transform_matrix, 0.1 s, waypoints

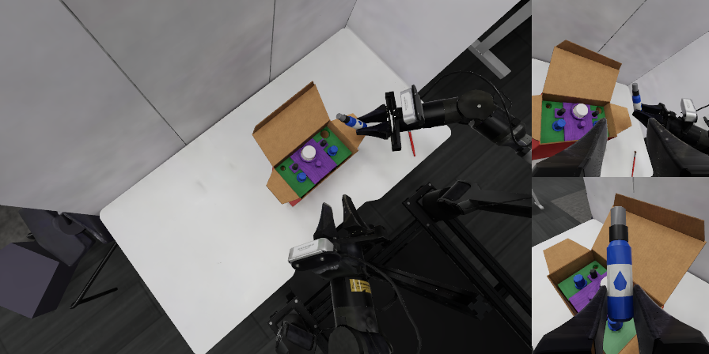R 329 -144 335, 55 74 -40, 77 -63 -10, 22. L 231 69 466, 72 -58 -39, -21 -71 67, 36. Camera 280 197 948, 15 -13 -98, -62 -78 1
right matrix: 0.325 0.770 0.549 0.329 0.250 -0.630 0.735 -0.144 0.912 -0.102 -0.397 0.335; gripper: 0.022
left matrix: 0.664 -0.210 0.718 0.231 0.402 -0.709 -0.580 0.069 0.630 0.673 -0.386 0.466; gripper: 0.036

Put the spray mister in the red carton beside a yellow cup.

right matrix: 0.315 0.781 0.540 0.312 0.246 -0.617 0.748 -0.120 0.917 -0.103 -0.386 0.347; gripper: 0.000
left matrix: 0.664 -0.220 0.715 0.232 0.396 -0.707 -0.586 0.066 0.634 0.672 -0.382 0.466
